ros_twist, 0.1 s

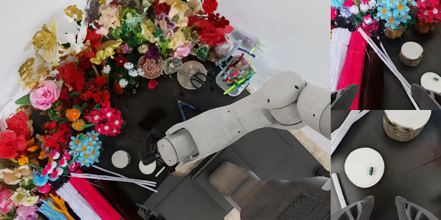R 289 99 53, 13 30 -95, 92 -39 0, 27. L 223 283 164, 69 -7 -72, -9 -100 0, 61. Camera 305 36 1269, 5 -5 -100, -75 -67 0

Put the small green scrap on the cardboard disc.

right_twist: {linear: {x: 0.002, y: -0.148, z: 0.001}, angular: {x: -0.01, y: 0.02, z: -0.13}}
right_gripper: {position: 0.027}
left_twist: {linear: {x: 0.000, y: 0.000, z: 0.000}, angular: {x: 0.00, y: 0.00, z: 0.00}}
left_gripper: {position: 0.062}
